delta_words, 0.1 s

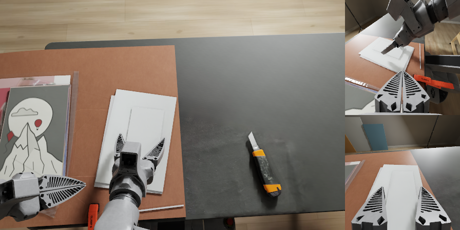R -78 748 168, 6 70 72, 100 1 -9, 119. L -235 708 33, 62 76 18, 29 0 -96, 0. Base. Camera 785, 2 95 31, 100 -2 0

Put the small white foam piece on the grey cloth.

R left 1 down 4 away 4 cw 1 L tipaway 0 B500500500
